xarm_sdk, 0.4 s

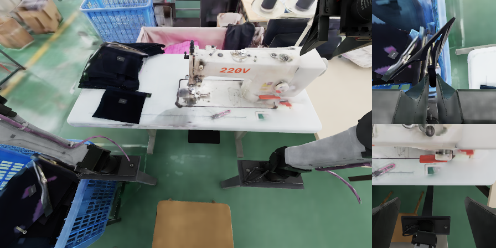R 274 -348 319, 50 2 -87, 0 -100 -2, 87. L 69 670 260, 6 44 -89, 99 -15 -1, 9. Camera -89 -3 558, 46 4 -89, 4 -100 -2
right.set_servo_cartesian([274.4, -347.9, 319.4, -178.9, -30.0, -0.4])
right.set_gripper_position(850)
left.set_servo_cartesian([69.1, 670.4, 260.5, -179.3, -26.6, 81.0])
left.set_gripper_position(87)

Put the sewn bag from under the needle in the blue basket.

right.set_servo_cartesian([274.4, -347.8, 319.6, -178.9, -30.1, -0.4])
left.set_servo_cartesian([-47.3, 697.6, 208.4, -180.0, -23.7, 91.9])
left.set_gripper_position(0)
